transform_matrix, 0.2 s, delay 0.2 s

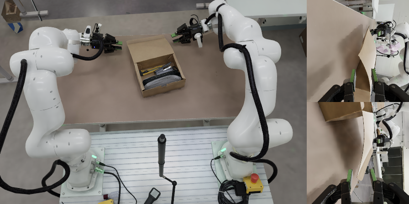R 667 -129 66, -16 95 -27, 12 29 95, 36. L 623 194 74, -1 -97 -25, 9 -25 96, 37. Camera -272 22 1138, 43 -1 -90, -5 -100 -2
right matrix: -0.980 0.124 -0.158 0.667 -0.117 0.291 0.949 -0.129 0.164 0.949 -0.271 0.066; gripper: 0.036
left matrix: 0.996 0.089 -0.012 0.623 0.011 -0.253 -0.968 0.194 -0.089 0.963 -0.253 0.074; gripper: 0.037

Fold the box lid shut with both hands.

right matrix: -0.980 0.125 -0.156 0.657 -0.114 0.292 0.950 -0.091 0.164 0.948 -0.272 0.059; gripper: 0.037
left matrix: 0.996 0.090 -0.011 0.625 0.012 -0.253 -0.967 0.153 -0.090 0.963 -0.253 0.066
